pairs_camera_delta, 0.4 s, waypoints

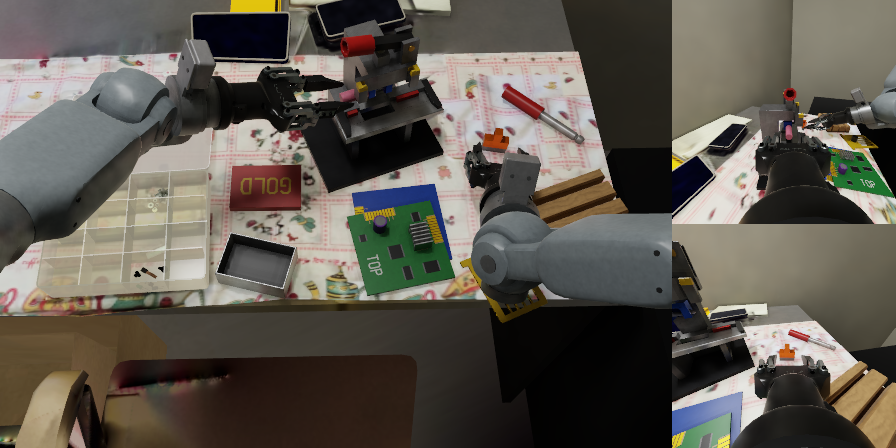R 254 -117 1027, 16 -51 85, 98 16 -9, 60. L 8 -182 933, 87 -15 46, 37 82 -44, 39. Camera 876, 0 -47 -88

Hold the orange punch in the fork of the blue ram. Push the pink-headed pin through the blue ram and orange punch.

R: position x=-1 y=-6 z=+11 rotation rx=-0.1 ry=-0.2 rz=-0.1 grip=-1 | L: position x=+10 y=-1 z=+8 rotation rx=-0.2 ry=+0.0 rz=-0.2 grip=-1
